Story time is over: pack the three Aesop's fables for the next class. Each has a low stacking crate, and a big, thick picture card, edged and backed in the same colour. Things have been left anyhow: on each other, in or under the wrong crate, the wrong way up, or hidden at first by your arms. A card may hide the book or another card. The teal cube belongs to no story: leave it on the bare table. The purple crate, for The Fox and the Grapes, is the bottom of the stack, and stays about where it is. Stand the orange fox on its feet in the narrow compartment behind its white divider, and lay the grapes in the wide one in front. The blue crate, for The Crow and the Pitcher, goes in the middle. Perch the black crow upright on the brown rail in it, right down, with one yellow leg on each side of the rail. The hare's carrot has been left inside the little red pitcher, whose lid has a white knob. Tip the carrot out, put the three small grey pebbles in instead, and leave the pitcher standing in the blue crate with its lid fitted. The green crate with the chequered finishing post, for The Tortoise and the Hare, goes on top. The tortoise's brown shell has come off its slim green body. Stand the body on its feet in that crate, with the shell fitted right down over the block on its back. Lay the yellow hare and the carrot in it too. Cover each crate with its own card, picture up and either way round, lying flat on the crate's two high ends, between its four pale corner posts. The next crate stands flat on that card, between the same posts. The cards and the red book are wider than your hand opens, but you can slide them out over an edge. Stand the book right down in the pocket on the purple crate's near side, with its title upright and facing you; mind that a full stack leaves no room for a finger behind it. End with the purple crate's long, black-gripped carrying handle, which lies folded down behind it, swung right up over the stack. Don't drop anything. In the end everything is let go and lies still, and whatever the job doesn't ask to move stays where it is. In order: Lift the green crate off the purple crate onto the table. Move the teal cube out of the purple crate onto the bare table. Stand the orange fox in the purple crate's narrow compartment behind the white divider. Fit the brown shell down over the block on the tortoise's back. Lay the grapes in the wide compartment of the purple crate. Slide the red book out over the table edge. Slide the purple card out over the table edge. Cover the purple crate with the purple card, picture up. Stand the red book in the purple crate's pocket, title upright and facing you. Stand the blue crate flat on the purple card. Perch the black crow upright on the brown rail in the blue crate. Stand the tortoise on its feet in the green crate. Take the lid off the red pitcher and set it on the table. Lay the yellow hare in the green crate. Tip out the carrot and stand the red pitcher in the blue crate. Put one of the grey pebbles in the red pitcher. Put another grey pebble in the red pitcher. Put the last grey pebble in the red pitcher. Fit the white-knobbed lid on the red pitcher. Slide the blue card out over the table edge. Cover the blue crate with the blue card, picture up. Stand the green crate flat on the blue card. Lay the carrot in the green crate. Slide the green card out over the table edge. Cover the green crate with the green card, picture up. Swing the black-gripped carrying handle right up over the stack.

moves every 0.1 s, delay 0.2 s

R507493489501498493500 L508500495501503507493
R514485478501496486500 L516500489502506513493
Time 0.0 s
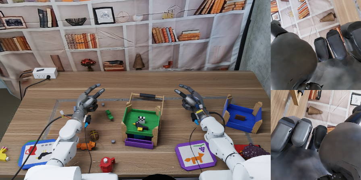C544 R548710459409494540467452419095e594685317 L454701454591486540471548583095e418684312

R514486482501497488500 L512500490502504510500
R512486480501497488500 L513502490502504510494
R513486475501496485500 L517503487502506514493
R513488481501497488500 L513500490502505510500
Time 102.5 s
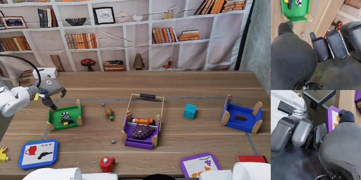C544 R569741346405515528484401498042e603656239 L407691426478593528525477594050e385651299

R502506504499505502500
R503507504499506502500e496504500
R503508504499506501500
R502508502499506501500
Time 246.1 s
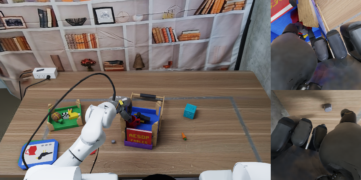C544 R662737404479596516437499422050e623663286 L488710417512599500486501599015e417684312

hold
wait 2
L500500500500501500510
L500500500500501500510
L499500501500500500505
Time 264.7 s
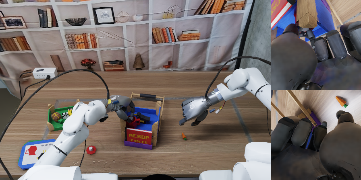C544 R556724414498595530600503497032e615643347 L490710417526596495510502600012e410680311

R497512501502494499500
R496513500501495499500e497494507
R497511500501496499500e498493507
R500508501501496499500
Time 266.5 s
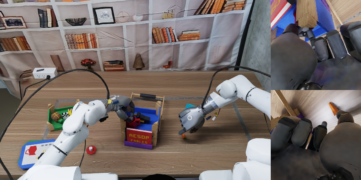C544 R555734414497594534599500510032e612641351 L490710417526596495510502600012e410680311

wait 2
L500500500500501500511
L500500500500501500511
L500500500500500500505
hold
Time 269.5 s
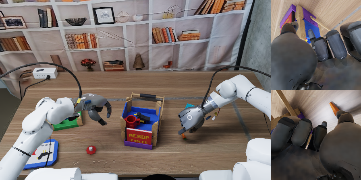C544 R555734414497594534599500510032e612641351 L462700405517598496520500598030e394667297

L477515492
L479516493499500502505
L475520492500502502505
L468526490
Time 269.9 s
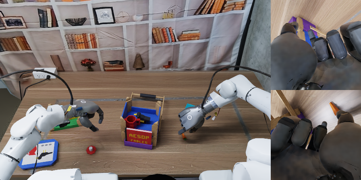C544 R555734414497594534599500510032e612641351 L453706402515599497521500598032e391664291

L479517493
L486522495499500502500
L488529496501502503500
L487534494
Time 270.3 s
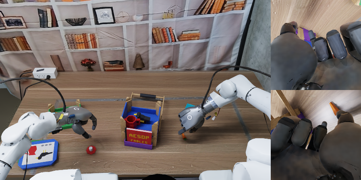C544 R555734414497594534599500510032e612641351 L444715399512599497523500597033e391663287

L492523495
L497520497499500501500
L499519499
L501518499
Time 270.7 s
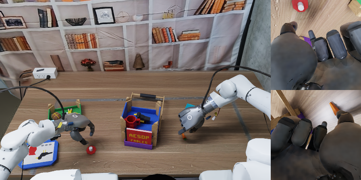C544 R555734414497594534599500510032e612641351 L441725397509600497524501597033e392664287

L500514501500501500500
L500511501
L500509501
L500507501
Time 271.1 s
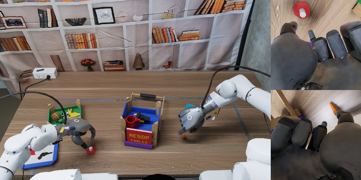C544 R555734414497594534599500510032e612641351 L441730397509600497525501597033e393666287

L500507501
L499507501
L500508501500501501500
L500505501
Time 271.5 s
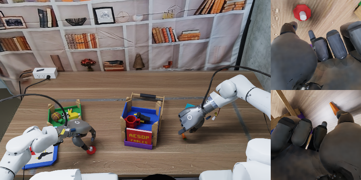C544 R555734414497594534599500510032e612641351 L441733397509600497525501597033e393666288

hold
hold
hold
hold
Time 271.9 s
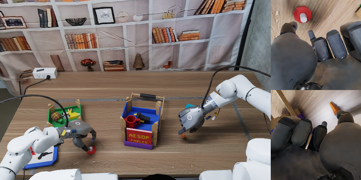C544 R555734414497594534599500510032e612641351 L441734398508600497526501597033e393667289

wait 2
L500503500
L500506500
L500508500
L500507500
L500507500
L500507500
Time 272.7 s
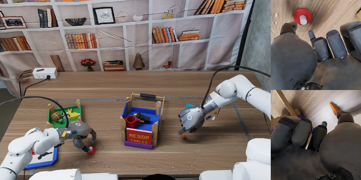C544 R555734414497594534599500510032e612641351 L441737398508600497526501597033e394668289

L500507500
L500507500
L500507500
L500508500
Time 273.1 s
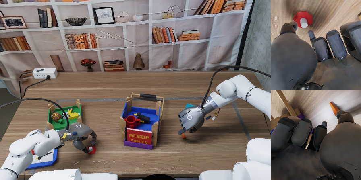C544 R555734414497594534599500510032e612641351 L441740398508600497526501597033e395668290

L500508500
L500507500
L500504500500499500476
L500501500500499500476
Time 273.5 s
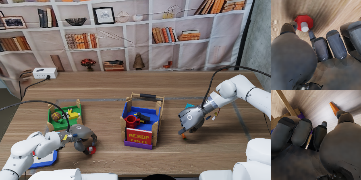C544 R555734414497594534599500510032e612641351 L441742398508600497526501597033e395669290

L500500500500500500492
hold
hold
hold
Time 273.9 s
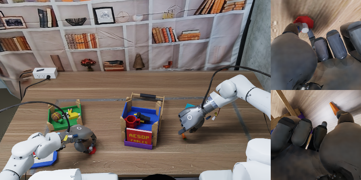C544 R555734414497594534599500510032e612641351 L441743398508600497526501597013e395669290

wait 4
L500484500
L500469500500499500500
L498454502501497500500
L498449500501495500500
L503446501501495501500
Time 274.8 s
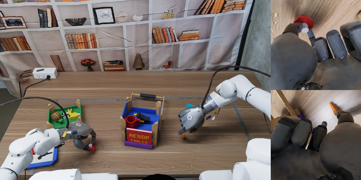C544 R555734414497594534599500510032e612641351 L441729398509599497522501597013e393666288

L509447501501495501500
L520451506501496500500
L529455510501496500500
L538461514502496500500
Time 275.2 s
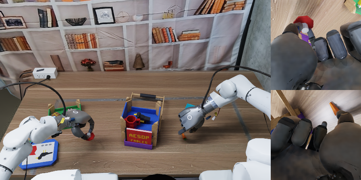C544 R555734414497594534599500510032e612641351 L444712399509600497516501599013e392664287

L546465516502496499500
L544472514501497499500
L540475513502498499500
L536478512502498499500
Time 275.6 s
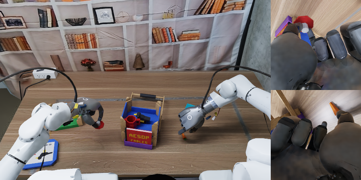C544 R555734414497594534599500510032e612641351 L460699406509600499508501600013e394667296

L536479511501498499500
L536479511501498499500e513505535
L536478511501498499500e515504536
L537482511501498499500
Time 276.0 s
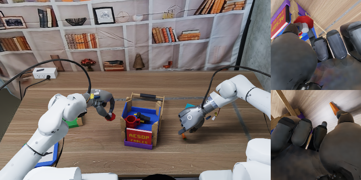C544 R555734414497594534599500510032e612641351 L472692411509600500503500600013e399671309

L540485512501498499500
L539488510500498499500
L531506508500497499500
L521521505501497499500
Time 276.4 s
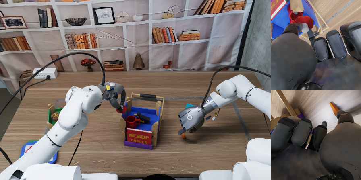C544 R555734414497594534599500510032e612641351 L484687415509600501498499600013e405673318

L515529500499497499500
L509522498
L505519498e501502496
L502517499500499500500e499502495
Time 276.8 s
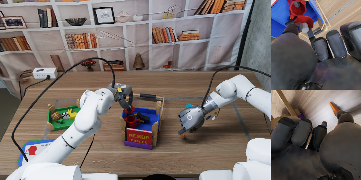C544 R555734414497594534599500510032e612641351 L489695418510599502494498600013e411676321

L500518498
L500515497499499500500
L499513498
L500511498
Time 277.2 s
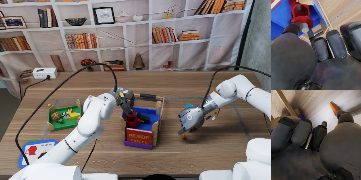C544 R555734414497594534599500510032e612641351 L490700418510599503493498600013e411677319

L500510498
L500510498499499500500
L500510499
L501507499
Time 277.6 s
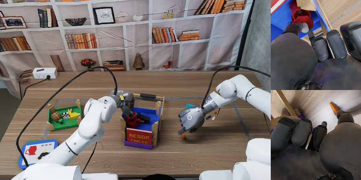C544 R555734414497594534599500510032e612641351 L490704418510599503492498600013e411678318

L501504498
L501502498
L501501499
hold
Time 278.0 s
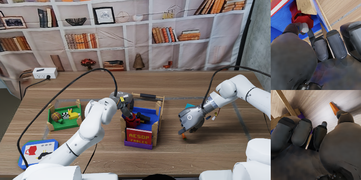C544 R555734414497594534599500510032e612641351 L490705417510599502492498600013e412679318

hold
L501501499498498501500
L501502499496497502500
L502503500497498501500
L501504502
L500506501
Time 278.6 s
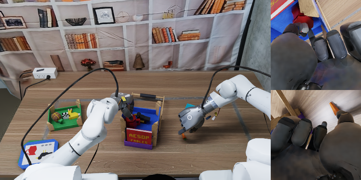C544 R555734414497594534599500510032e612641351 L490706417509600499489502599013e413679319

L500505501
L500505500
L500504499
L501504499
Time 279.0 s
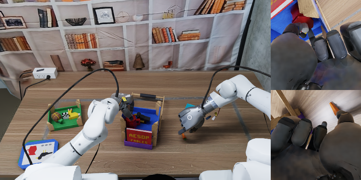C544 R555734414497594534599500510032e612641351 L490708418508600499488502599013e413679319

L501503499
L501502499
hold
hold
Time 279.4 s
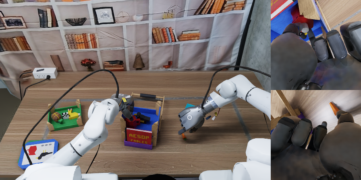C544 R555734414497594534599500510032e612641351 L490708417508600499488502599013e414679319

hold
hold
L500500500500500500514
L500500500500500500514
L500500500500500500506
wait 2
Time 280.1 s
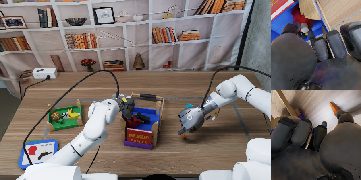C544 R555734414497594534599500510032e612641351 L490708417509600499489502599022e414679319

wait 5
L500491500
L500482500
L499461502498496498500
L498446503496492497500
L486455506496491495500
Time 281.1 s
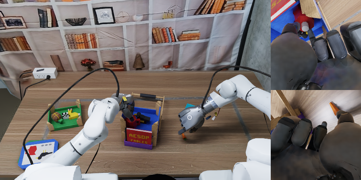C544 R555734414497594534599500510032e612641351 L489704416508600495487506599022e414678321

L473473506496491495500
L464488504494490497500e477481505
L464497503495491497500e473480499
L462502504497492499500
